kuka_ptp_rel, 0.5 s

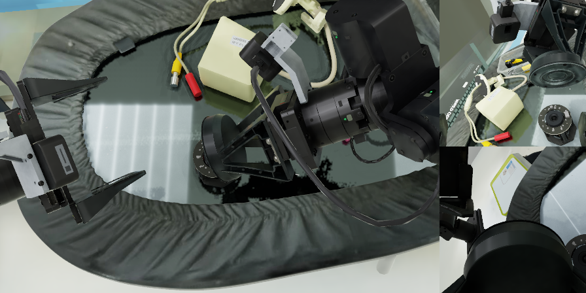R joints 34 91 44 7 -54 15, 227 10 127, -9 92 -38, 68 -23 -70, 62. L joints -9 61 16 29 57 39, 240 128 169, 38 -91 -15, -86 -29 -42, 98. Camera -2 0 700, 37 4 -93, -7 -100 -7

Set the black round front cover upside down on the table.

R: PTP_REL {A1 -0.67, A2 3.76, A3 -6.76, A4 26.60, A5 -2.63, A6 14.35}
R: GRIP(59.1)
L: PTP_REL {A1 -4.06, A2 14.84, A3 0.75, A4 17.43, A5 4.34, A6 3.26}
